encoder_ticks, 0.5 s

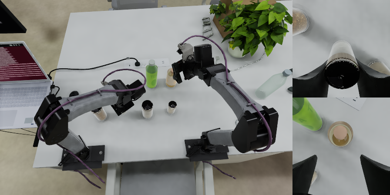R joints 12 74 59 -27 -14 -12, 340 -207 172, 65 38 -66, 50 -87 0, 87. L joints -55 94 68 -64 -26 -89, 200 103 83, 37 26 -90, 56 -83 -1, 44. Camera -149 -9 853, 47 -1 -88, -6 -100 -2
2180,2891,2716,1738,1892,1906,87,1423,3115,2823,1318,1747,1037,44

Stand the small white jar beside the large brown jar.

2180,2891,2716,1738,1892,1906,87,1391,3172,2812,1316,1717,904,0
